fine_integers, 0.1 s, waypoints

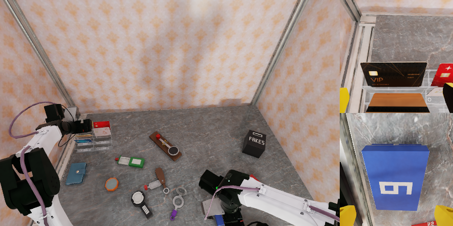R 113 -222 69, -3 -21 -98, 100 5 -4, 78. L 525 447 143, 69 5 -72, 7 -100 1, 93. Camera -49 8 800, 69 -3 -72, -6 -100 -1
11310,-22179,6902,20691,21783,-2610,7804,52545,44673,14308,-28896,-1068,-11715,9259

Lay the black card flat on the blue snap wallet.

11291,-22191,6928,20797,21697,-2632,7886,53796,44906,13491,-28987,-973,-11781,9300
